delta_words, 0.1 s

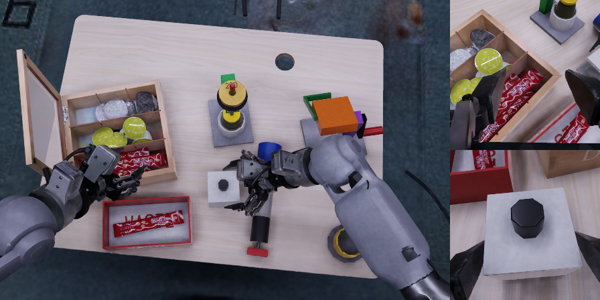R 1 1126 246, -70 71 -3, -4 -1 100, 87. L -185 973 272, 41 71 58, 81 1 -58, 59. Camera 1165, 0 96 29, 100 0 0

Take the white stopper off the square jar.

R up 21 near 1 open 1 L open 1
